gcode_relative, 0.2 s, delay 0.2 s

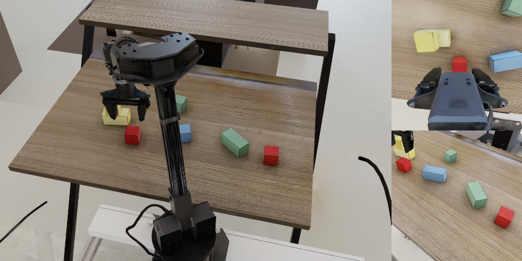R 264 192 74, 2 1 -100, 15 -99 -1, 50. Camera -321 -91 646, 69 16 -70, 22 -97 0

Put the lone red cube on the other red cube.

G91 G1 X0.1 Y0.0 Z-3.7 A0.0 B-0.1 C-0.1 S50.6
